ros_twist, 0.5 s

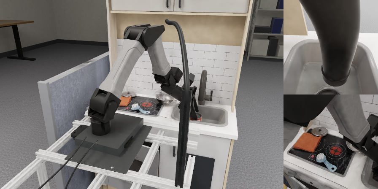R 390 -269 63, 2 -89 -46, -100 -4 1, 74. Camera -578 -332 554, 87 29 -39, 32 -95 0

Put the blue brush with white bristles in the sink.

twist: {linear: {x: -0.059, y: 0.143, z: 0.090}, angular: {x: 0.47, y: -0.02, z: -0.18}}
gripper: {position: 0.072}
